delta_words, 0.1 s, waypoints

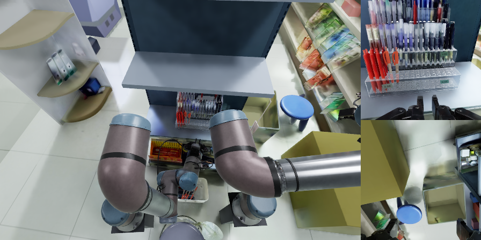R 668 566 374, 19 88 44, -93 1 38, 87. L 82 881 450, 21 45 87, 97 0 -24, 16. Camera 998, -2 82 57, 100 2 0

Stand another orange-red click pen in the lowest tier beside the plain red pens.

R right 0 tipaway 0 open 1 L left 7 down 4 near 8 tipnear 1 close 1
